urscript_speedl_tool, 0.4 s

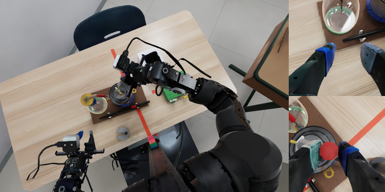R -83 541 192, -67 70 23, 33 1 94, 17. L -227 580 -30, -4 62 78, 100 0 5, 31. Camera 770, 0 98 20, 100 0 0

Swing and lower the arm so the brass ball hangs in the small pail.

speedl(in_tool([-0.022, -0.002, 0.021, 0.00, 0.00, 0.00]), a=5) # right
rq_move(255) # right
speedl(in_tool([0.000, 0.000, 0.000, 0.00, 0.00, 0.00]), a=5) # left
rq_move(167) # left
